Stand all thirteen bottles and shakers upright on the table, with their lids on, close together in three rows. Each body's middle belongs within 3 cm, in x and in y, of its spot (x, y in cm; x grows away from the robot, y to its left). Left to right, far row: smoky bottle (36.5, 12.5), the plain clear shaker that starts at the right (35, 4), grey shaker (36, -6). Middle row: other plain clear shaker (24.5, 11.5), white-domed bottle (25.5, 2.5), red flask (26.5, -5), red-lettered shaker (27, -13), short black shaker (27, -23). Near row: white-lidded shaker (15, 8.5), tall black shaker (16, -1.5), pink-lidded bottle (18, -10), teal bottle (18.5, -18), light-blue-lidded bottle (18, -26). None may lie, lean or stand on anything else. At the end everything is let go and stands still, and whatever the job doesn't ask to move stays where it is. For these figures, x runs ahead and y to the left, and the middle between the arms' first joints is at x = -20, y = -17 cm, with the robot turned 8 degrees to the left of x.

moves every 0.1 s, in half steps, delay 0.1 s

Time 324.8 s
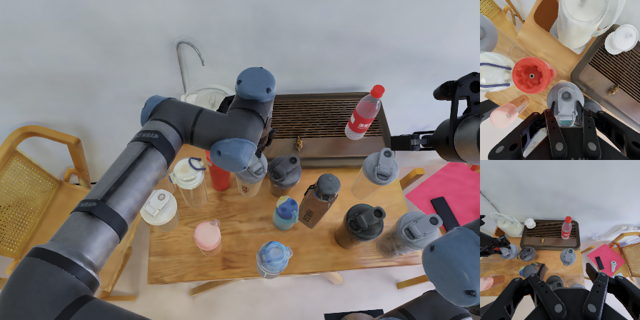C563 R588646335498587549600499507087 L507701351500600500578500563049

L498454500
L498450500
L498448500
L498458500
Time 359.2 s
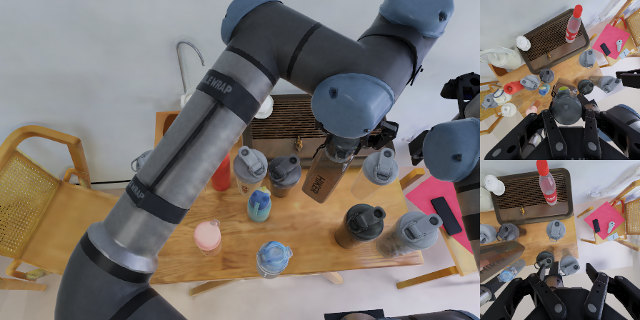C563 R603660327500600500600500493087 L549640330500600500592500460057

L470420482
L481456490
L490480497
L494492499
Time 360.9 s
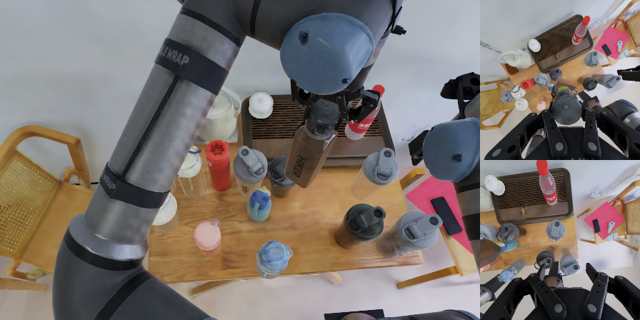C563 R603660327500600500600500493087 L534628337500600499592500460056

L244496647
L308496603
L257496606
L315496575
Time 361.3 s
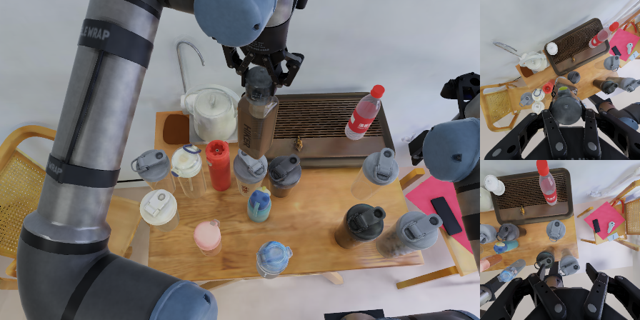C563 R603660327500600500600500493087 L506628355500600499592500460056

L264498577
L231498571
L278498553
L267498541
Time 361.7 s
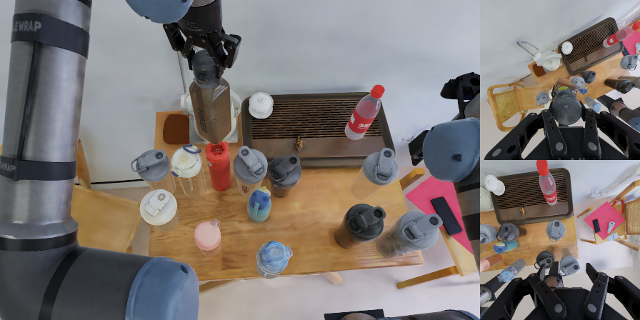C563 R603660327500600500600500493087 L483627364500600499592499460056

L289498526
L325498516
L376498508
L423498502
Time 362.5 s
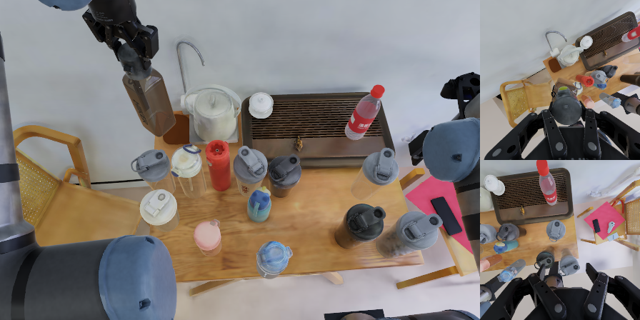C563 R603660327500600500600500493087 L446628370500600499592499460056

L500498500
L500498498
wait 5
L499512506
L495546522
L489594539
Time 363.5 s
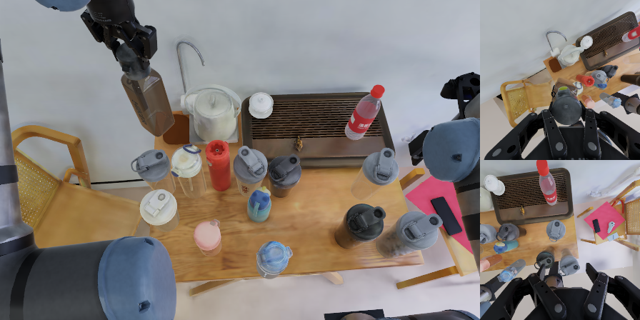C563 R603660327500600500600500493087 L446627369500600500592500460056

L481652552
L475704555
L472744547
L478700531
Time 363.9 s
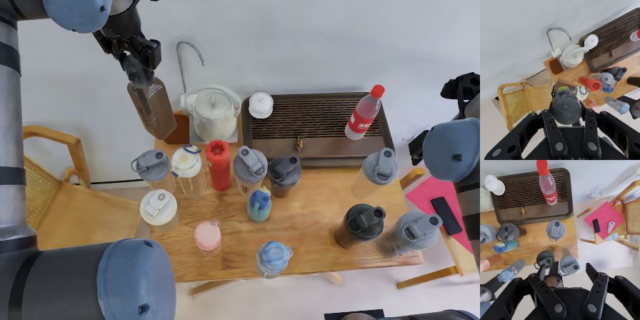C563 R603660327500600500600500493087 L444644375500600500592500460056

L478708513
L482704498
L483696488
L488662482
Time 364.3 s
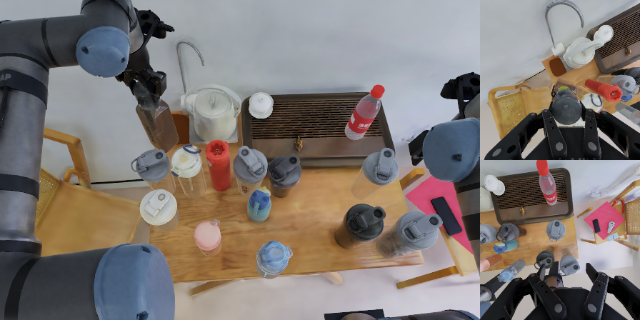C563 R603660327500600500600500493087 L442669378500600499592500460056

L492612485
L495566489
L497534494
L496516498
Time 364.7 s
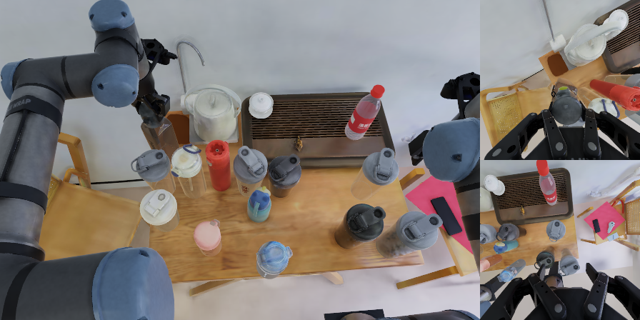C563 R603660327500600500600500493087 L441685376500600499592500460056

L498508498
L498504500
hold
hold
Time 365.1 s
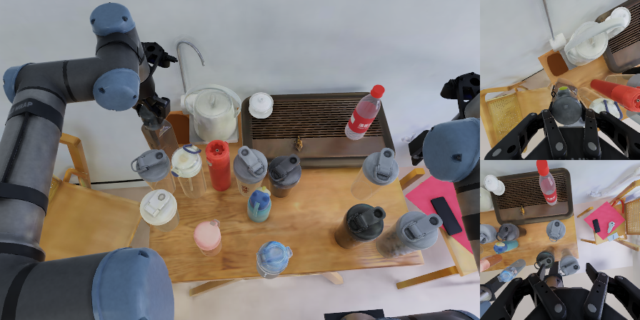C563 R603660327500600500600500493087 L441686376500600500592500460056

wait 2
L500510500
L500522500
L500524500
L500526500
L500524500
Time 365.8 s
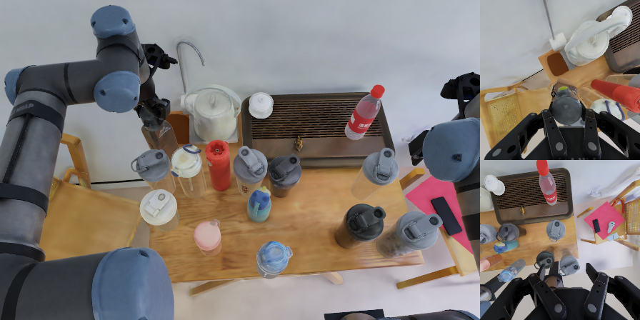C563 R603660327500600500600500493087 L440688376500600500592500460056

L500520500
L500516500
L500512500500500500514
L500508500500500500513
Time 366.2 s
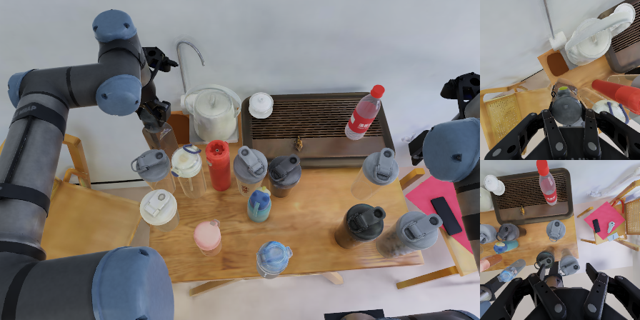C563 R603660327500600500600500493087 L440690376500600500592500460056

L500506500500500500513
L500504500500500500513
L500490500500500500510
L502478500
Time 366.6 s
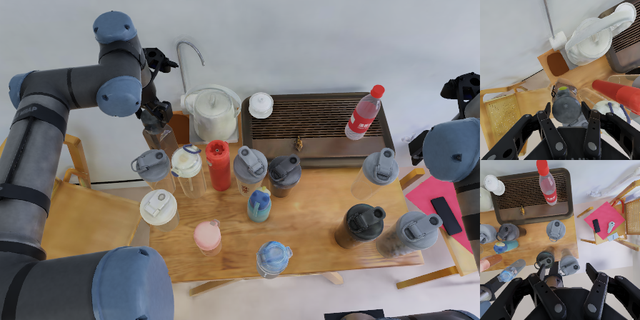C563 R603660327500600500600500493087 L440691376500600500592500460070

L502466500
L502456500
L500450500
L500450500
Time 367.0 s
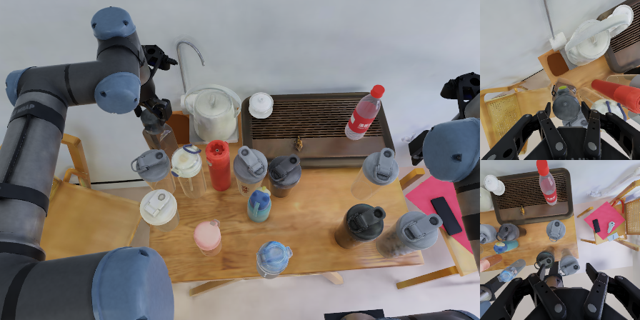C563 R603660327500600500600500493087 L440688376500600500592500460069

L500450500500500500518
L502450500500500500518
L502460500500500500518
L502472500500500500518
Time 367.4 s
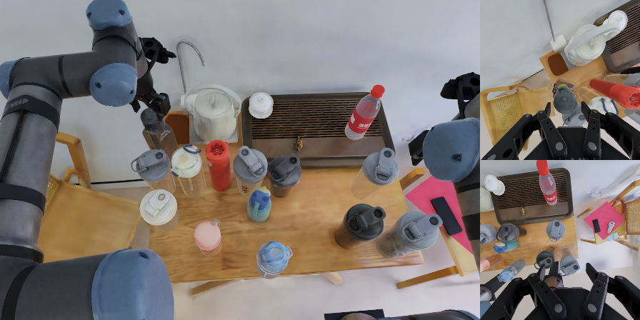C563 R603660327500600500600500493087 L440683376500600500592500460069

L500482500
L500490500
L500492500
L500496500
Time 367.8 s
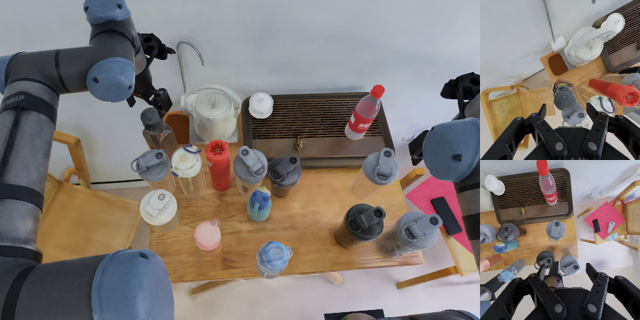C563 R603660327500600500600500493087 L440680376500600500592500460087

L502498500
L500500500
L500500500
hold
L479494489500496500500
L422476462500490500500
L345454416500480500500
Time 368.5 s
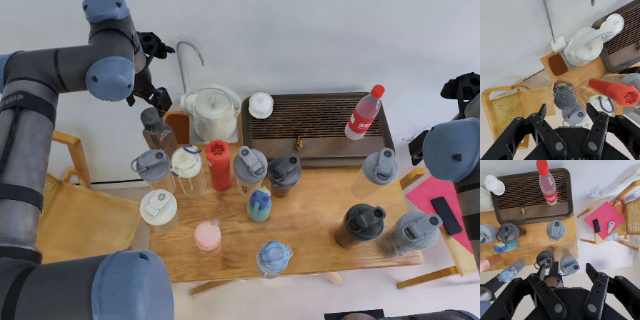C563 R603660327500600500600500493087 L440679376500600500592500461087

L274434360500468500500
L304444374500472500500
L281438331500466500500
L343456367500476500500
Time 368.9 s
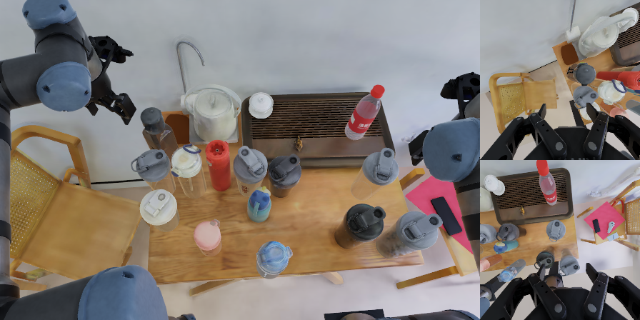C563 R603660327500600500600500493087 L418672364500600500596500470087

L332454330500470500500
L339454306500468500500
L375466341500474500500
L391470339498474500500
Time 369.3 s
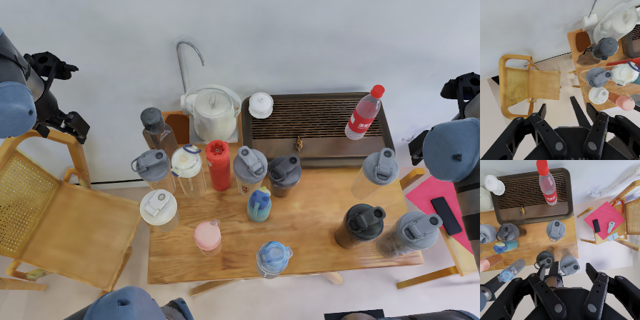C563 R603660327500600500600500493087 L397666344500600500598500482087

L424480371498478500500
L449488409498484500500
L469494442500490500500
L484498468
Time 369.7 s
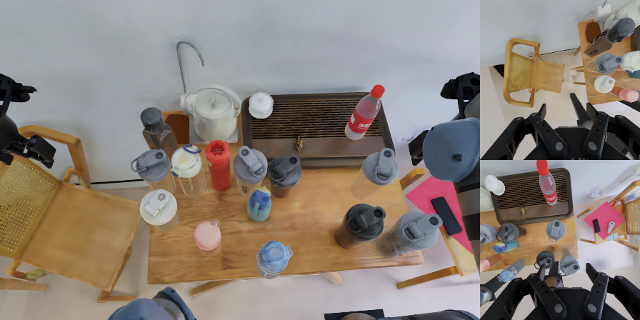C563 R603660327500600500600500493087 L387663328500600500600500492087

L492500485
L497502492
L499502496
hold
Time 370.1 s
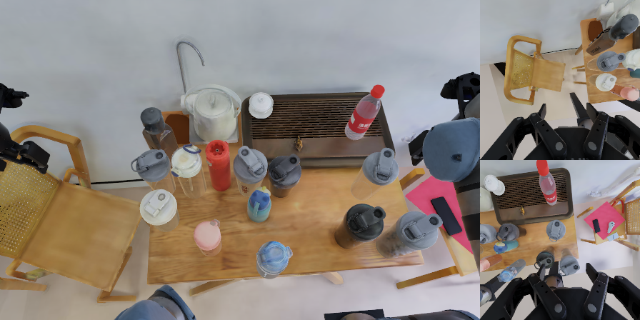C563 R603660327500600500600500493087 L385662325499600500600501493087

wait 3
R496518516500504500500
R487562553500516500500
R476622594500532500500
R465674621500546500500
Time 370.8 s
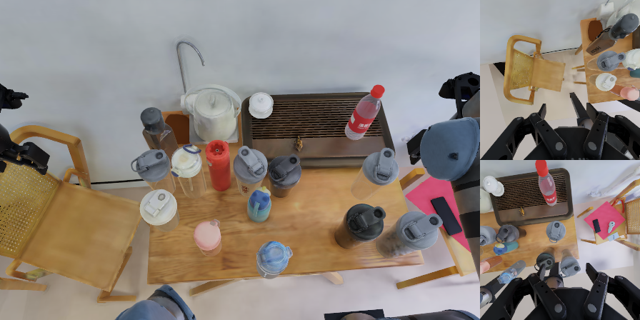C563 R603663330500600500600500490087 L385663325500600500600500493087

R460698624500552500500
R463680602500546500500
R473632569500534500500
R483582540500520500500
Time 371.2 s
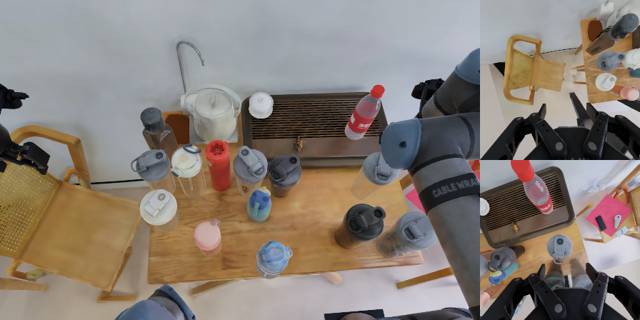C563 R599684344500600500596500472087 L385663325500600500600500493087

R491544521500510500500
R495522509
R498512504
R498506502
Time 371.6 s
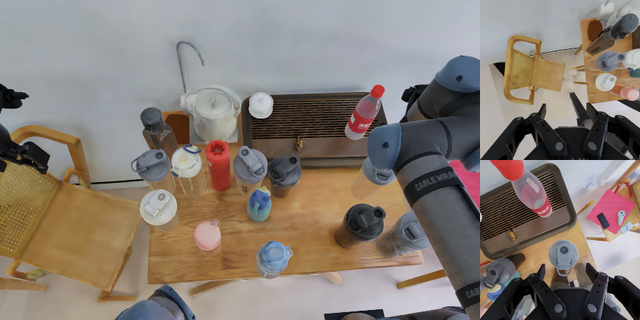C563 R597691347500600500594501466087 L385663325500600500600500493087

hold
hold
hold
hold
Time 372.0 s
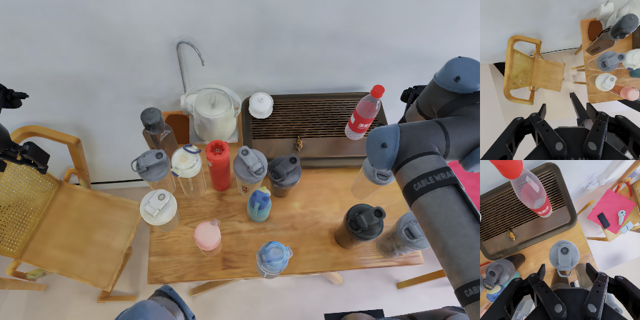C563 R597692348500600500594500465087 L385663325500600500600500493087

hold
R500508498500500500463
R500518498500498500463
R500528498500498500463
R500534500
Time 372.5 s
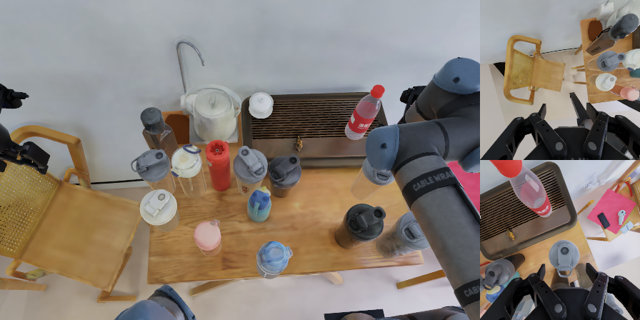C563 R597693347500600500594500465081 L385663325500600500600500493087

R500538500500498500475
R500540500500498500489
R500536500
R500534500
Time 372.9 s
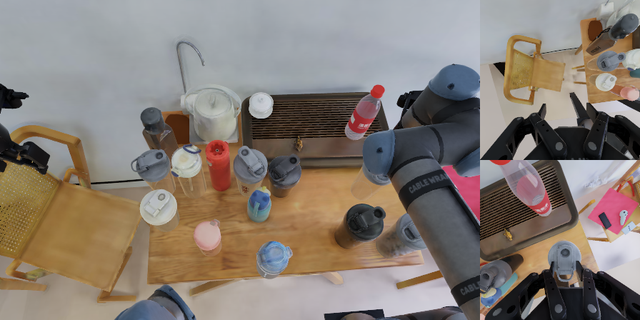C563 R597697347500600500594500466050 L385663325500600500600500493087

R500526500
R500520500
R500512500500500500460
R500508500500500500460
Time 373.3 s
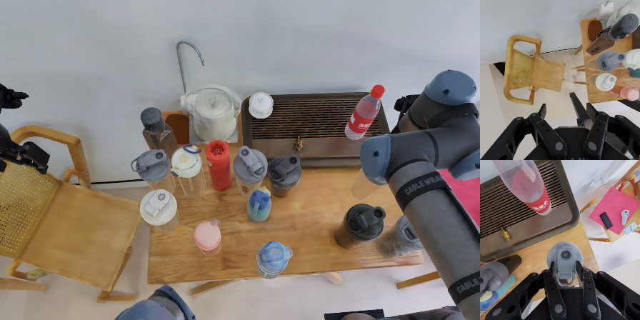C563 R597700347500600500594500467050 L385663325500600500600500493087

R500504500500500500460
hold
R500502500500500500461
R500500500500500500466
